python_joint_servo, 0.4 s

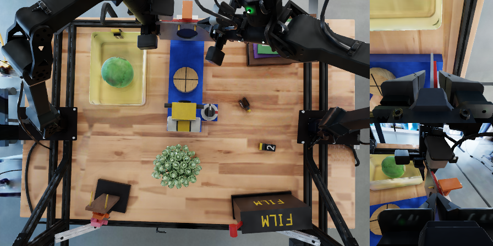R joints -34 96 72 -8 -8 -18, 264 -36 216, 36 77 -53, 93 -30 19, 0. L joints 43 127 118 -72 9 43, 298 96 120, -1 -21 -98, 100 -2 -1, 19. Camera -14 -5 737, 3 2 -100, 2 -100 -2
right.servo_j([-0.600, 1.676, 1.259, -0.146, -0.137, -0.322])
right.gripper.move(0.000)
left.servo_j([0.743, 2.211, 2.060, -1.254, 0.152, 0.751])
left.gripper.move(0.019)

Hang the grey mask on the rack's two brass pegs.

left.servo_j([0.742, 2.214, 2.036, -1.227, 0.151, 0.742])
left.gripper.move(0.018)
